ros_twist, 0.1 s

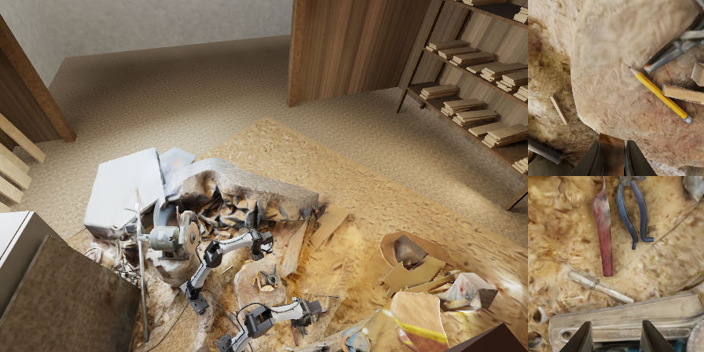R 358 -319 62, 3 -1 -100, 81 -59 3, 28. L 401 100 132, -2 0 -100, -31 -95 0, 15. Camera -72 -522 1662, 45 53 -72, 76 -65 0

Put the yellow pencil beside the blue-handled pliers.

right_twist: {linear: {x: -0.009, y: 0.225, z: 0.140}, angular: {x: 0.01, y: 0.01, z: -0.28}}
right_gripper: {position: 0.028}
left_twist: {linear: {x: -0.105, y: 0.259, z: -0.001}, angular: {x: 0.03, y: 0.04, z: 0.31}}
left_gripper: {position: 0.010}
